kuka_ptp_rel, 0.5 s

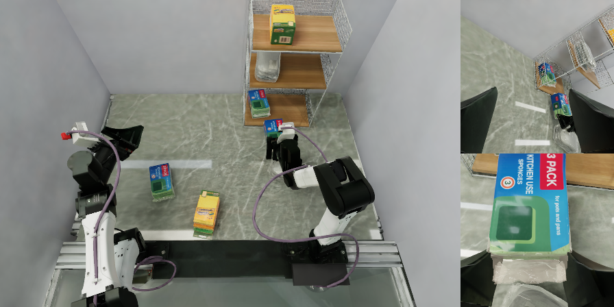R joints 19 100 32 45 13 4, 411 -202 65, 93 8 -37, 10 -99 3, 65. L joints 17 39 35 2 26 -47, 295 295 312, 99 -15 -2, -8 -67 73, 85. Camera -170 0 974, 51 -1 -86, 0 -100 1

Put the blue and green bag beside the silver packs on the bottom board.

R: PTP_REL {A1 -0.96, A2 1.00, A3 -0.09, A4 0.89, A5 0.57, A6 0.68}
R: GRIP(49.5)
